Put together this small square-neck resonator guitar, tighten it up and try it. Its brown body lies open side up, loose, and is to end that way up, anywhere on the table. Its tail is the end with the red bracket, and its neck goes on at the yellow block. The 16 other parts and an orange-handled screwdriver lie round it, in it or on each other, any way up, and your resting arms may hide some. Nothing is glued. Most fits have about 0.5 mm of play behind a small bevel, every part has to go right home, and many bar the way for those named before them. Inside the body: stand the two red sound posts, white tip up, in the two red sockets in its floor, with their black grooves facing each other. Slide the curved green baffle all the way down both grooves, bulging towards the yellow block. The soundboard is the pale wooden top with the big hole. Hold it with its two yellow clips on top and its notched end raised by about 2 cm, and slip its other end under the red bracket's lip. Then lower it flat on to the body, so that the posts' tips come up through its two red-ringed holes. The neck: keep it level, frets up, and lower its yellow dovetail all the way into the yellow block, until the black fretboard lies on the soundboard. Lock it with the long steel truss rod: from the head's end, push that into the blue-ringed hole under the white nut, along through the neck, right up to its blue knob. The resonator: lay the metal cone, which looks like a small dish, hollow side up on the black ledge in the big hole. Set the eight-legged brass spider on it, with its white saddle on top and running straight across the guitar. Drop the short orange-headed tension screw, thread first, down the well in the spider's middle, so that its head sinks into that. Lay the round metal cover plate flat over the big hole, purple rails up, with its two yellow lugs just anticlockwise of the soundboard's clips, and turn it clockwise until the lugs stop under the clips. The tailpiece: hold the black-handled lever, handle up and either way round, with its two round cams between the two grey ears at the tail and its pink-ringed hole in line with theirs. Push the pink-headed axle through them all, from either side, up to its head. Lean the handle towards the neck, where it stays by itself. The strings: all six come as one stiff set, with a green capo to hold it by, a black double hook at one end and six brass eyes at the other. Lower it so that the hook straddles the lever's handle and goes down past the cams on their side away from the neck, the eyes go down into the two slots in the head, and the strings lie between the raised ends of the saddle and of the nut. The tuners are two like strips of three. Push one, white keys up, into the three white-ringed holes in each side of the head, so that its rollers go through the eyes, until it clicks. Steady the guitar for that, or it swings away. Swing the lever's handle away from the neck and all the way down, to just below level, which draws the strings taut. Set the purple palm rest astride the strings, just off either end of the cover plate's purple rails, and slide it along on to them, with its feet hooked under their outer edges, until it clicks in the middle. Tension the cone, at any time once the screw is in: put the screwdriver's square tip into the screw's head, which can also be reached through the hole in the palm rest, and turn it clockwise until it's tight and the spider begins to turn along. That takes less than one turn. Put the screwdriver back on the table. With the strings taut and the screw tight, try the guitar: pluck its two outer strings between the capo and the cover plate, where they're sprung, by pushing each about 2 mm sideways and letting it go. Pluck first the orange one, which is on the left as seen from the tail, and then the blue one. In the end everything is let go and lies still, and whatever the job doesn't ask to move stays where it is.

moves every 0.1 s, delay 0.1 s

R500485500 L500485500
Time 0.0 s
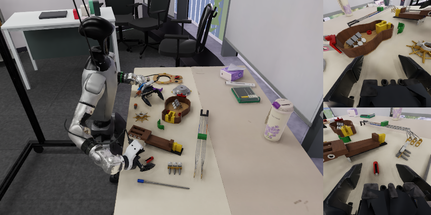C536 R486685415574540553556505418081e417655419 L494688515557538427420508441081e421662553

R500470500 L500471500
R501457501 L500459501
R503453501 L500457502
R503456500498503502500 L500461512500495503500
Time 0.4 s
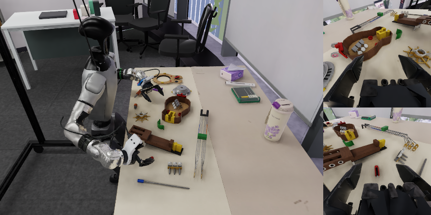C536 R486674415573541554557505418081e415649417 L494677515557538427420508441081e421660556

R504459498495506506500 L501464523500491505500
R504467498493508510500 L500472533502488507500
R505474499493508511500 L498478539503486508500
R504481499494508510500 L497485536504487508500
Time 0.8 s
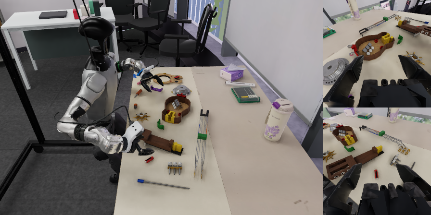C536 R487663415572553545551505414081e413641413 L494667524562544435426504432081e422655560

R503483498493508510500 L496486537505488509500
R502483497492508512500 L495488539506488510500
R502485497492507510500 L495490535506489509500
R502483496493509510500 L495490536506488509500
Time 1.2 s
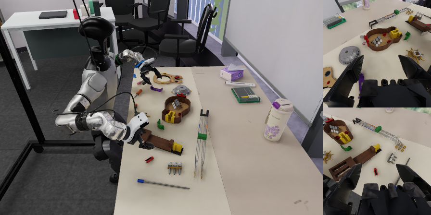C536 R488658415566567534544502410081e416633410 L492663536564555447436502423081e422649564

R502480495492510511500 L495489540506488510500
R501481495493509510500 L495490537506489509500
R500488496497506505500 L496488538505487509500
R500494496500504501500 L497487538504487508500
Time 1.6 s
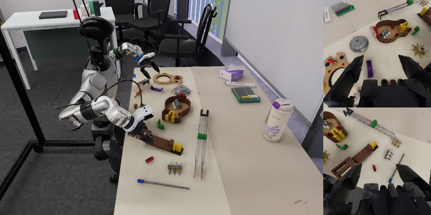C536 R488653414560577523536500407081e421627408 L490660548563566459445501417081e422643568

R501496497 L497487538504487508500
R502496497 L498491526502491505500
R502496497 L500491522502492503500e498483504
R502496497 L500491521501492502500e498484503
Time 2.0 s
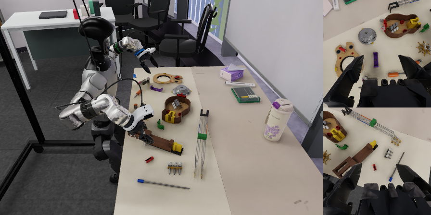C536 R488653414560577523536500407081e421626408 L489658557560573468453500411081e423637570

R501497498 L501489520501492502500
R501498499 L502489517501493500500
L501491515501494501500
L500493514501495501500
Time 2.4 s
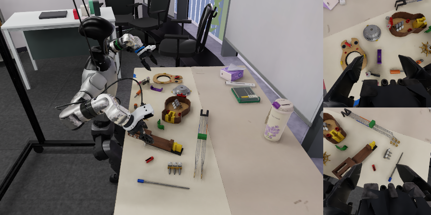C536 R489652414561577522535500406081e421626408 L489656562560575473459500409081e423633571

L501493514501495501500
L501493513501495501500
L501493514502495500500
L501494512502496500500
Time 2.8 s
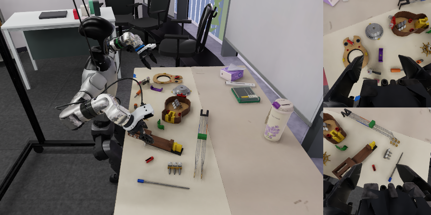C536 R489652414561576522535500406081e421626408 L488655564559577475462499407081e423631571

L501494510502497499500e497491500
L502494507501498499500e498492500
L503494504
L504493503500499497500
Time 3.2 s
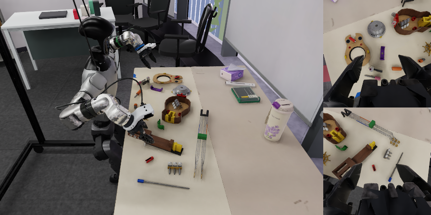C536 R489652414561576522535500406081e421626408 L488655566558578477464499407081e422629571

L503494503
L502495503
L501498502
hold
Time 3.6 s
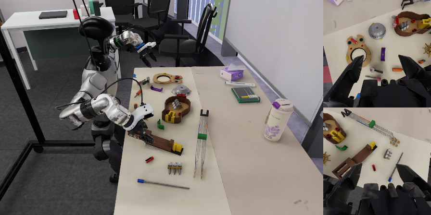C536 R489652414561576522535500406081e421626408 L488654567560577477464500407081e422629571

hold
hold
hold
L511501492502507499485
L522502483503515497485
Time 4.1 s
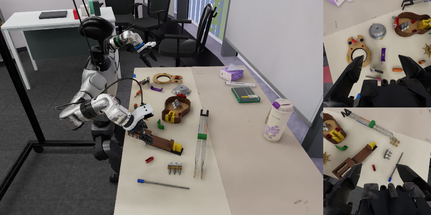C536 R489652414561576522535500406081e421626408 L489653566560576477463501407075e424628571

L528504477505521496491
L526507475505522497500
L523507476507522497500
L521507477508521498500
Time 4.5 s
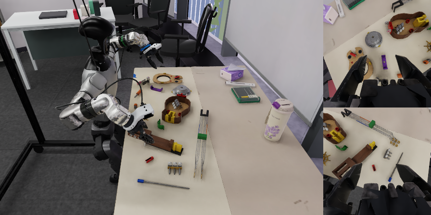C536 R489652414561576522535500406081e421626408 L499653558558575468441511420066e429624572

L515507482507517499500
L510507487506513500500
L506508490505511500500
L507505491505510500500
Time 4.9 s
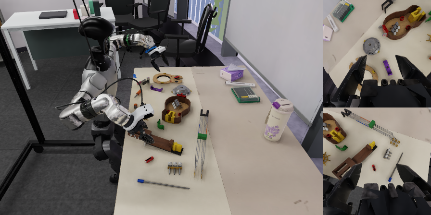C536 R489652414561576522535500406081e421626408 L504655553553577464428519434066e435620571

L509505489508513500500
L510507488512516500500
L509513488514518501500
L507516490515517502500
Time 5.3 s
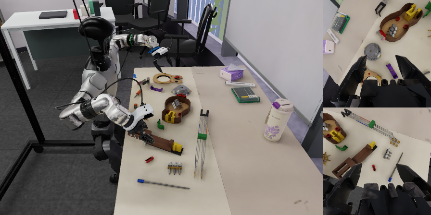C536 R489652414561576522535500406081e421626408 L508655547549579462417527451066e441620571

L508513491516517501500
L508511492517517500500
L508510492517518500500
L508509492517518500500
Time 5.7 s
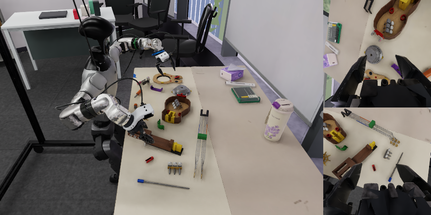C536 R489652414561576522535500406081e421626408 L511658543541585467409534475066e448624569

L508508492517518500500
L508508492517517499500
L508508493517517499500
L508507492517518499500
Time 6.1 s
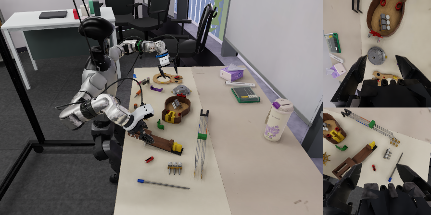C536 R489652414561576522535500406081e421626408 L514661540535590475407536501066e454625567

L508506492517518499500
L508506492517518499500
L508507492517518498500
L508506491516519498500
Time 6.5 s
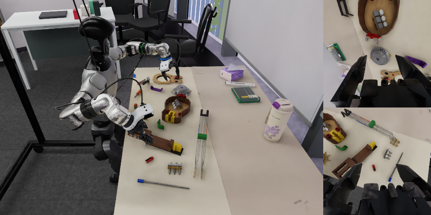C536 R489652414561576522535500406081e421626408 L516664537531594485410534527066e459626564

L508506490516519498500
L508506489516519499500
L507506488516519499500e515493489
L507506488516519498500e514492489
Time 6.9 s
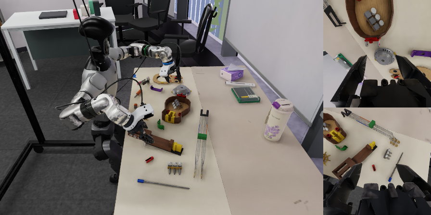C536 R489652414561576522535500406081e421626408 L518667534530595495419528552066e464627560

L506508487515520499500
L506511485514521500500
L506509484513521499500
L506508483513521499500
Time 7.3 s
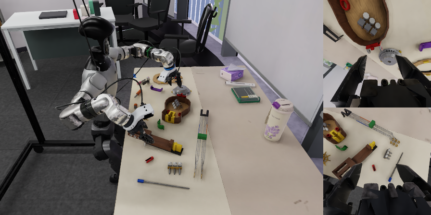C536 R489652414561576522535500406081e421626408 L519671529529596503435517574066e468626556

L505509481512521499500
L504510479511522499500
L502511478509522500500
L501509479507520500500
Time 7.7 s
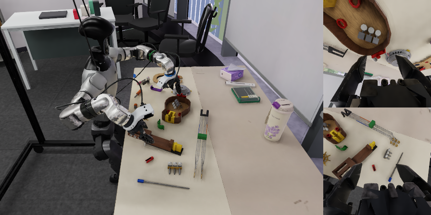C536 R489652414561576522535500406081e421626408 L520676523529595507455507589066e472627551

L501506482506516500500
L501504486505512499500
L501502487503510499500
L501501488502509499500
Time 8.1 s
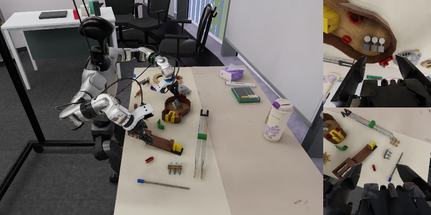C536 R489652414561576522535500406081e421626408 L519680518529596508469502595066e474629548

L502500489502508499500
L502499489502507499500
L502499490502507499500
L502499490502507499500
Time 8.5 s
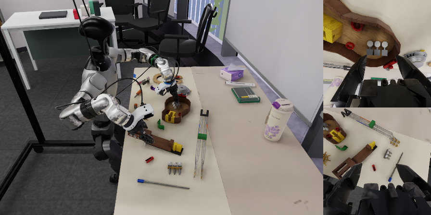C536 R489652414561576522535500406081e421626408 L518682516528596507476500597066e475629546

L502498491501506499500
L503496494501503498500
L504494496501502498500
L504494496
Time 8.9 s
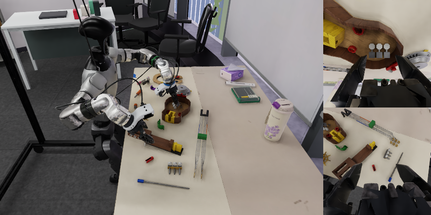C536 R489652414561576522535500406081e421626408 L518683515527596507480499598066e476629545

L504494496
L503494495
L502496497
L501498498
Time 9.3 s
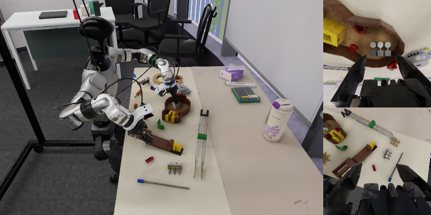C536 R489652414561576522535500406081e421626408 L519682514528596507481499598066e476629545

hold
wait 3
L503507501
L505513503
L506515503
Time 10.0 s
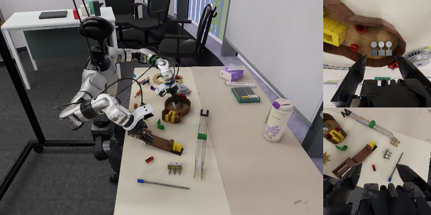C536 R489652414561576522535500406081e421626408 L520683513530595506482499598066e476629544

L504515505501500500500
L503514504
L502513504
L501512504
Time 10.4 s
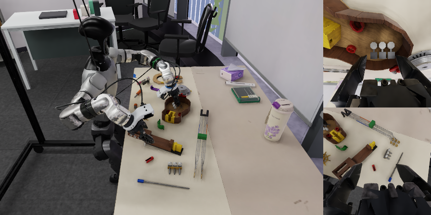C536 R489652414561576522535500406081e421626408 L521687514531595507482499598066e477631542

L501512503
L501512503
L501512503
L500509504
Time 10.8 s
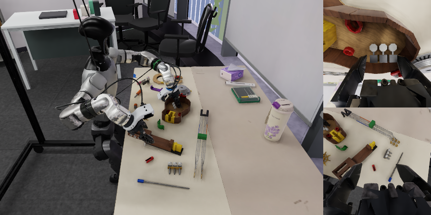C536 R489652414561576522535500406081e421626408 L522690514531595507482499598066e477632541

L499506503
L498504502
L498504502
L498503502
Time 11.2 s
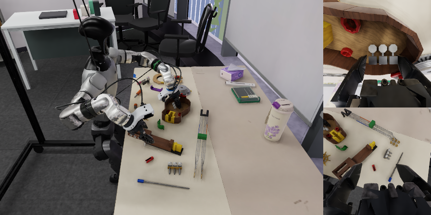C536 R489652414561576522535500406081e421626408 L522690514530595507482499598066e477632541

L498503502
L498503501
L499502501
hold
hold
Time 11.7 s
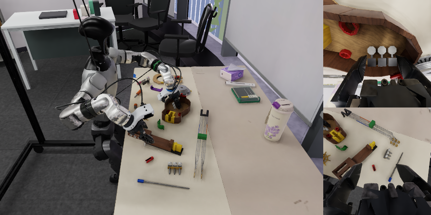C536 R489652414561576522535500406081e421626408 L522691515530595507482498598066e477633541

hold
L500500500500500500477
L500500500500500500476
L500500500500500500486
L500500500500500500486
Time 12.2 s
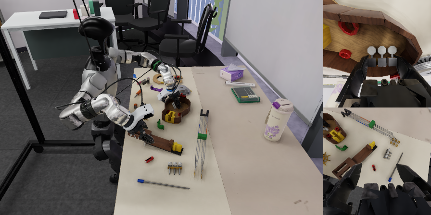C536 R489652414561576522535500406081e421626408 L522691515530595507482498598058e477632541

L500500500500500500486
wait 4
L500486500
L500473500
L497463501
L493461500
L482470508498503500490
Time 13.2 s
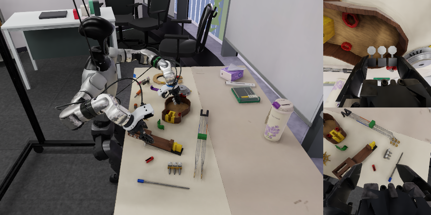C536 R489652414561576522535500406081e421626408 L521682517530595509480496598058e476628545

L474478513498506500490
L475486512499506500490
L472493511498506501490
L469499513498506501490
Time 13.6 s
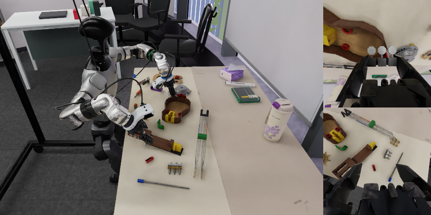C536 R489652414561576522535500406081e421626408 L513677523529595508486496599058e470625554

L468501517498506500490
L469504514498507499490
L470507515498507498490
L472508515498506498490
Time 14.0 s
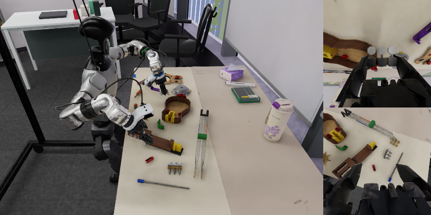C536 R489652414561576522535500406081e421626408 L501679531528596505491498600058e462623562

L482505508499505498490
L487505506499504499490
L488506506500504499490
L487507511
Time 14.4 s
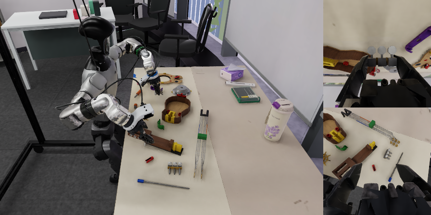C536 R489652414561576522535500406081e421626408 L495682534529596503496499600058e455622566

L489506507500503500490
L491505506
L492504505
L492505506501501501490
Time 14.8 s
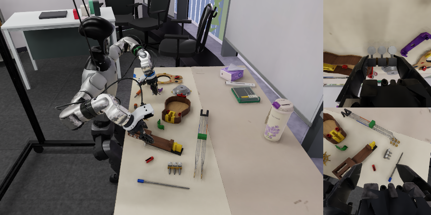C536 R489652414561576522535500406081e421626408 L491683536529596502499499600058e452621568

L493504505
L492505505500501500490
L492504505
L495503504
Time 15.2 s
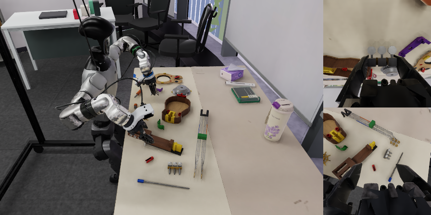C536 R489652414561576522535500406081e421626408 L489684538529596501500498600058e450621568

L498502502
L498502502
L498501502
L498501502
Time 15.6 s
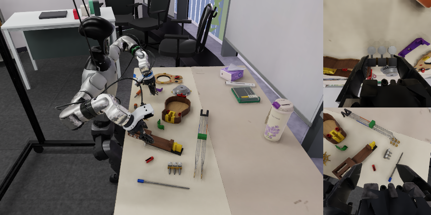C536 R489652414561576522535500406081e421626408 L489685538529596501500499600058e449620569

L498501502
L498501501
hold
hold
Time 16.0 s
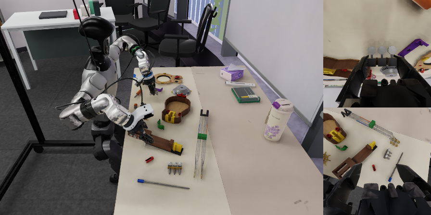C536 R489652414561576522535500406081e421626408 L489685538529596501500499600058e449620569

hold
hold
L500506500
L501511500
L502512500501501500490
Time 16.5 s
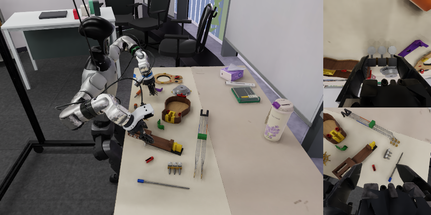C536 R489652414561576522535500406081e421626408 L488686538528596501500499600058e449621569

L503510501
L502509501
L501509501
L502506500
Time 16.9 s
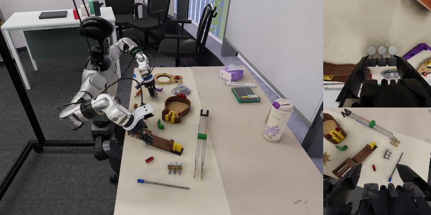C536 R489652414561576522535500406081e421626408 L488690538528596502501498600058e450623568

L502506500
L502507500
L501506500
L501503500
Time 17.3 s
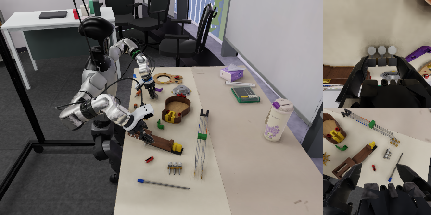C536 R489652414561576522535500406081e421626408 L489692538528596502501498600058e451624568

hold
hold
hold
L500501500500500500515
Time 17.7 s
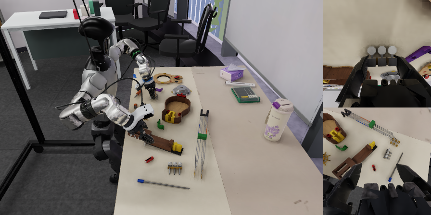C536 R489652414561576522535500406081e421626408 L489692538529596502500498600058e451625568

L500501500500500500515
L500500500500500500511
hold
hold
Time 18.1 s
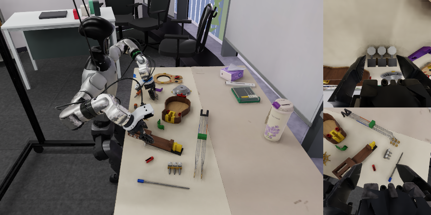C536 R489652414561576522535500406081e421626408 L489692538529596502501498600071e450624568

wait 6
L496486500
L492472500
L490464498499498501500
L490467495498496503500
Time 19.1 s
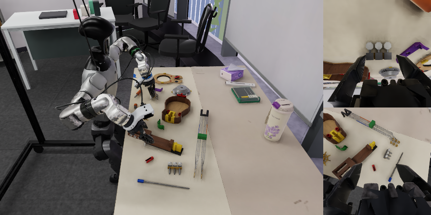C536 R489652414561576522535500406081e421626408 L488685540530595504499496600071e448621569

L496476495497490505500
L501482496496484507500
L508487495494480508500
L513489494493478508500
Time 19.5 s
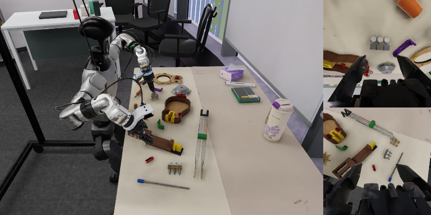C536 R489652414561576522535500406081e421626408 L488677538524597505485499599071e449618568

L515490490492478509500
L517490487492478509500
L520490482491478509500
L522490479491478509500
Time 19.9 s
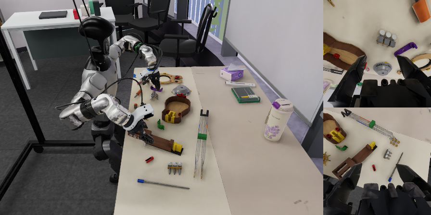C536 R489652414561576522535500406081e421626408 L493674534513599501461504592071e456620565

L524491475490478509500
L525492472490478509500
L524494468490478509500
L524494466491479509500
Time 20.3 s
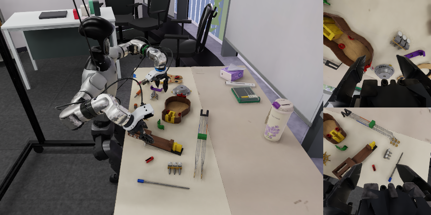C536 R489652414561576522535500406081e421626408 L501673524503600492440508579071e465623559

L518495474494484506500
L517496473494485505500e518495478
L517498470494485505500e518494475
L515500469495486506500
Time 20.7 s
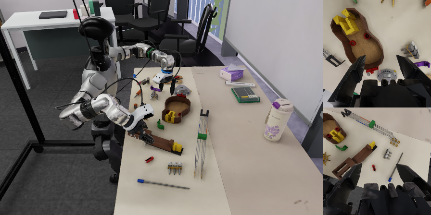C536 R489652414561576522535500406081e421626408 L507672513498599485426508567071e473625551

L512504469496485507500
L512503467496484506500
L511502465496485505500
L509499479497489503500
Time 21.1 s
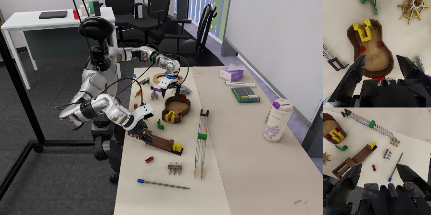C536 R489652414561576522535500406081e421626408 L510675501492598480416504553071e478625542

L507499483498491502500
L505499483499492501500e505494484
L504500479499493501500e505493482
L504500484499494501500
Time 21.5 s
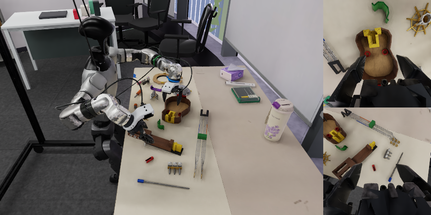C536 R489652414561576522535500406081e421626408 L512676495491597478411502545071e480626536

L502502487499495502500
L503499489499496501500
L503498489499496500500
L504497490499497500500
